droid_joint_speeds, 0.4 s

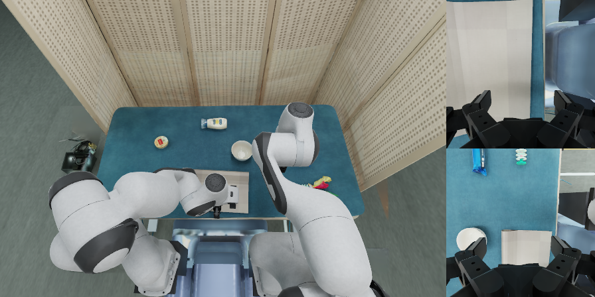R joints 0 -41 1 -152 0 113 45, 337 -245 332, 3 0 -100, -100 -1 -3, 85. L joints -50 -11 0 -169 10 160 -12, 220 -6 103, 7 0 -100, -100 3 -7, 85. Camera -92 -49 1166, 50 2 -87, 3 -100 -1

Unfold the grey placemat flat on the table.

[0.00, 0.00, 0.00, 0.00, 0.00, 0.00, 0.00, 0.00, 0.03, 0.33, 0.03, -0.01, 0.11, 0.34, -0.06, 0.64]
